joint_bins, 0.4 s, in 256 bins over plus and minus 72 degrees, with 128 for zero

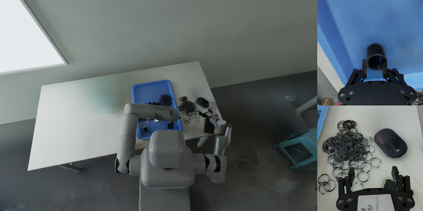R joints -8 23 20 -115 4 54 37, 459 -333 111, 78 21 -59, 25 -97 -1, 70. L joints -98 -6 125 -78 102 -54 24, 366 -61 32, 0 0 -100, 100 -3 0, 26. Camera -148 35 1336, 48 0 -88, -1 -100 -1

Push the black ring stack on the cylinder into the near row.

128 128 128 128 128 128 128 255 122 130 134 120 156 148 149 93
